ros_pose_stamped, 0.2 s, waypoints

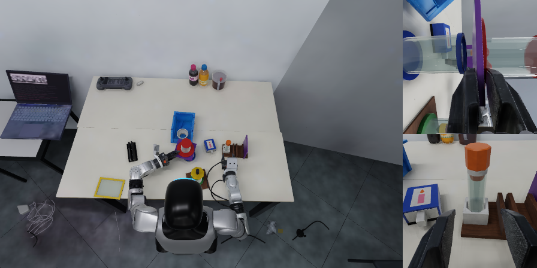R 346 -200 69, 98 2 -22, 2 -100 -1, 45. L 343 59 107, 53 -84 -7, -1 -9 100, 9. Camera -102 -35 1129, 48 -2 -88, 0 -100 2
right_pose: {position: {x: 0.3465, y: -0.2003, z: 0.0687}, orientation: {x: -0.781, y: -0.007, z: -0.624, w: 0.010}}
right_gripper: {position: 0.0447}
left_pose: {position: {x: 0.3433, y: 0.0588, z: 0.1071}, orientation: {x: 0.709, y: 0.182, z: 0.210, w: 0.648}}
left_gripper: {position: 0.0088}

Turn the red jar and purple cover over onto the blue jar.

right_pose: {position: {x: 0.3466, y: -0.2001, z: 0.0687}, orientation: {x: -0.781, y: -0.007, z: -0.624, w: 0.010}}
right_gripper: {position: 0.0456}
left_pose: {position: {x: 0.3456, y: 0.0503, z: 0.1106}, orientation: {x: 0.691, y: 0.192, z: 0.185, w: 0.672}}
left_gripper: {position: 0.0000}
